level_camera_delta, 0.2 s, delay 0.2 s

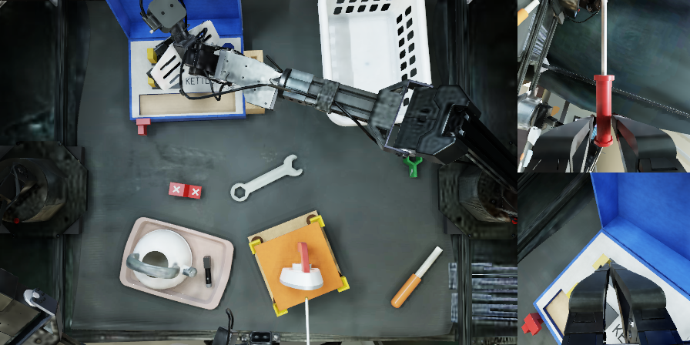R -201 766 273, -68 63 37, 64 27 72, 0. L 69 619 -313, 97 -11 22, -18 -92 35, 15. Camera 857, -1 100 4, 100 1 0

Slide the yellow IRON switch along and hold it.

R502529498498500497500 L499500518500500501485
